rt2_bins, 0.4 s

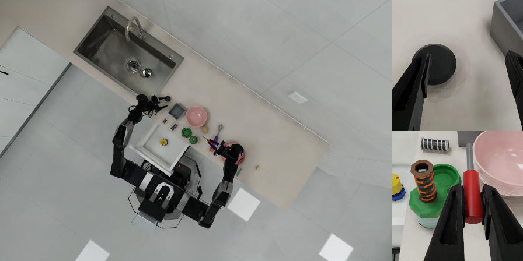R 472 -100 188, 12 96 -26, 99 -13 0, 11. L 566 299 79, 69 -56 -47, -63 -78 0, 50. Camera 422 -28 1478, 5 3 -100, 49 -87 0

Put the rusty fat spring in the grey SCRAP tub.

0 128 128 128 128 128 128 255 107 58 162 131 134 101 121
